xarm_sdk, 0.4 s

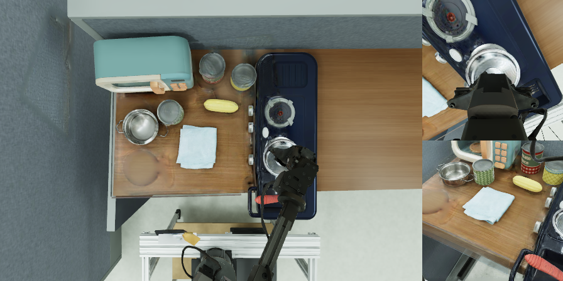R 286 -174 83, -2 1 -100, -59 -81 1, 17. Camera 348 -10 748, -2 2 -100, -2 -100 -2
arm.set_servo_cartesian([285.5, -173.8, 82.7, 179.7, 0.9, -35.9])
arm.set_gripper_position(278)

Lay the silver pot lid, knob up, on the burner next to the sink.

arm.set_servo_cartesian([290.6, -181.6, 82.7, 180.1, -0.4, -35.9])
arm.set_gripper_position(30)
